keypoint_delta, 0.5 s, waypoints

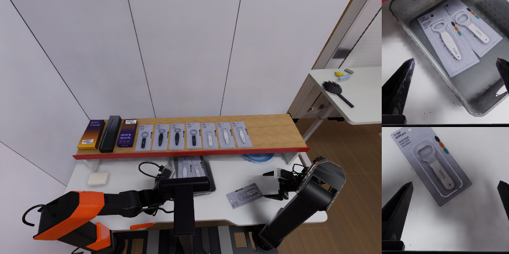R 319 758 299, -74 64 21, 25 -2 97, 92. L -75 722 316, 37 57 74, 89 0 -45, 92. Camera 840, -1 77 64, 100 1 0

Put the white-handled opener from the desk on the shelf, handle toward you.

R479516512516494446463498462 L416483503463502545433504487
